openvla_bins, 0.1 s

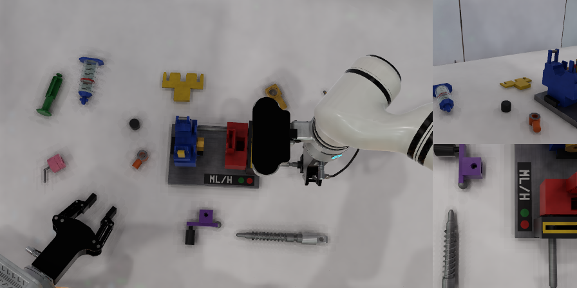R 145 32 883, -1 25 97, 5 -97 25, 12. L -188 104 885, 50 -66 57, 84 52 -14, 32. Camera 917, 0 -25 -97

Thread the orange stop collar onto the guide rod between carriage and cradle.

128 128 128 128 128 128 29 135 117 130 128 128 128 136
